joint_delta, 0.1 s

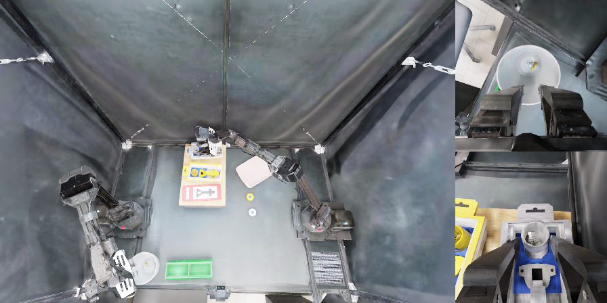R joints -38 47 -45 44 54 -60, 332 137 160, -10 79 -60, 99 10 -3, 33. L joints -62 -17 30 1 78 87, -226 350 173, 2 1 -100, 87 50 2, 19. Camera -164 1 1135, 44 -2 -90, 1 -100 3

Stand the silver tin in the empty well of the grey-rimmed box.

R498503513506494490467 L500500500500500500501
